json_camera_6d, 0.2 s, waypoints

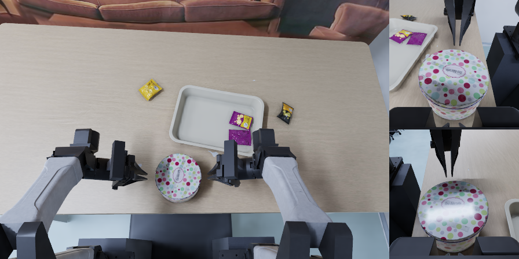R 50 139 767, -89 15 44, 5 -90 42, 11. L -152 140 763, 87 16 47, 5 91 -41, 12. Camera 838, 2 -41 -91
{"right": {"position": [0.050, 0.139, 0.767], "rotation": [-0.461, -0.396, -0.794, 0.050, -0.905, 0.423], "gripper": 0.011}, "left": {"position": [-0.152, 0.140, 0.763], "rotation": [0.493, -0.383, -0.781, 0.054, 0.910, -0.412], "gripper": 0.012}}

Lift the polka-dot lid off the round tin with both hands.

{"right": {"position": [0.046, 0.139, 0.767], "rotation": [-0.460, -0.383, -0.801, 0.040, -0.910, 0.412], "gripper": 0.012}, "left": {"position": [-0.147, 0.140, 0.764], "rotation": [0.494, -0.381, -0.781, 0.054, 0.910, -0.410], "gripper": 0.012}}
